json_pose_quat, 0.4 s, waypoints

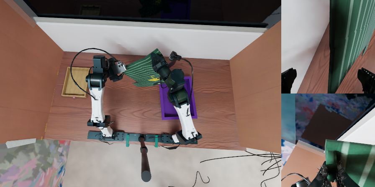R 436 -29 564, 84 54 2, 27 -38 -89, 11. L 441 173 392, 59 -43 -68, -80 -39 -45, 81. Camera 73 19 1164, 26 1 -97, 4 -100 0
{"right": {"position": [0.436, -0.029, 0.564], "rotation": [0.528, -0.677, 0.179, -0.481], "gripper": 0.011}, "left": {"position": [0.441, 0.173, 0.392], "rotation": [0.008, -0.734, 0.550, -0.397], "gripper": 0.081}}

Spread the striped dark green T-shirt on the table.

{"right": {"gripper": 0.000}, "left": {"position": [0.441, 0.172, 0.390], "rotation": [0.003, -0.734, 0.551, -0.396], "gripper": 0.076}}
